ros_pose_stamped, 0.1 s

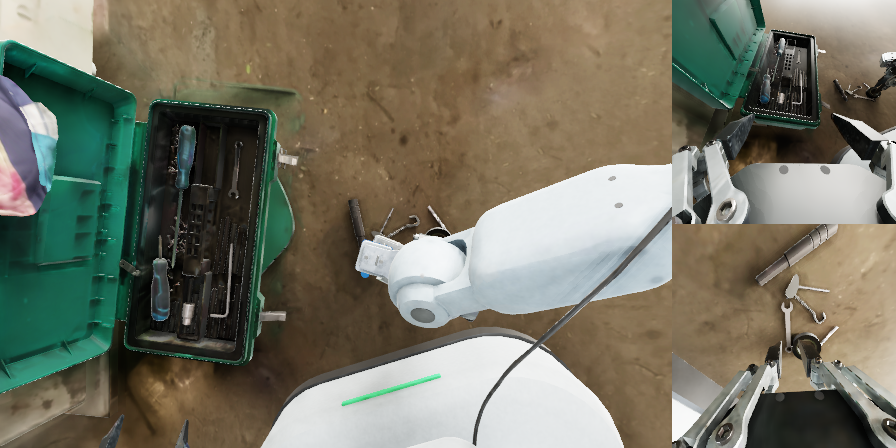R 202 -110 74, 0 0 -100, 81 -59 0, 25. L 127 332 294, 72 -26 -64, -34 -94 0, 101. Camera 284 -100 849, 4 14 -99, -34 -93 -15
right_pose: {position: {x: 0.2023, y: -0.1097, z: 0.0742}, orientation: {x: 0.891, y: 0.454, z: 0.000, w: 0.002}}
right_gripper: {position: 0.0251}
left_pose: {position: {x: 0.1272, y: 0.3324, z: 0.2942}, orientation: {x: 0.893, y: -0.154, z: 0.415, w: 0.073}}
left_gripper: {position: 0.1014}

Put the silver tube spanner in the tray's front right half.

right_pose: {position: {x: 0.2020, y: -0.1099, z: 0.0743}, orientation: {x: 0.891, y: 0.454, z: 0.000, w: 0.002}}
right_gripper: {position: 0.0239}
left_pose: {position: {x: 0.1273, y: 0.3322, z: 0.2939}, orientation: {x: 0.894, y: -0.154, z: 0.415, w: 0.073}}
